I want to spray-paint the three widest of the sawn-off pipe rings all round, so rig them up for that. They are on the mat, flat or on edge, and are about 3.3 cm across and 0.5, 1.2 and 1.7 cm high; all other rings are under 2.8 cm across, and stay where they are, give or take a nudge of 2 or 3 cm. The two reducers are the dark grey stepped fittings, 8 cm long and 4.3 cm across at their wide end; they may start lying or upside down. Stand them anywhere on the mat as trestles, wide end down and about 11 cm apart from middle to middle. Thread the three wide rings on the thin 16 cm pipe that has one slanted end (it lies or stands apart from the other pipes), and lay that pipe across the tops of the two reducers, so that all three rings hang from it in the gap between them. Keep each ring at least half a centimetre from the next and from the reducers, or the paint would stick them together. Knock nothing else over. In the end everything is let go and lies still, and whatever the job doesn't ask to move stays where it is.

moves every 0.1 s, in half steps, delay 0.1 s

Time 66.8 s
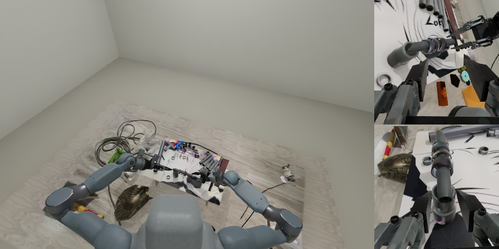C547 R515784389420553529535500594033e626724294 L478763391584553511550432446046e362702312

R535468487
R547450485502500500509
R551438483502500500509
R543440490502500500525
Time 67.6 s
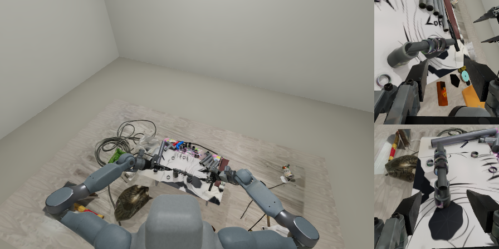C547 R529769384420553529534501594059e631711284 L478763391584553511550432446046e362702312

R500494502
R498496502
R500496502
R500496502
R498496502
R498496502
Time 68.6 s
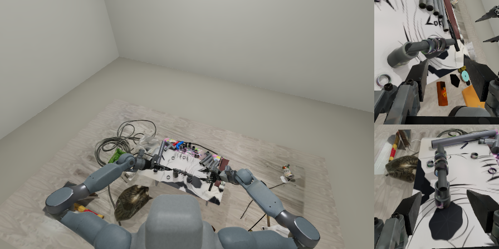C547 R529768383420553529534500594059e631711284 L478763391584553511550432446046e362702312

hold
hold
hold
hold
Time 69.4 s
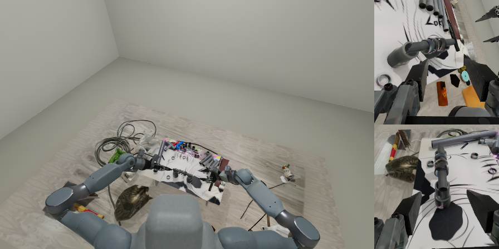C547 R529768383420553529534500594059e631711284 L478763391584553511550432446046e362702312

done
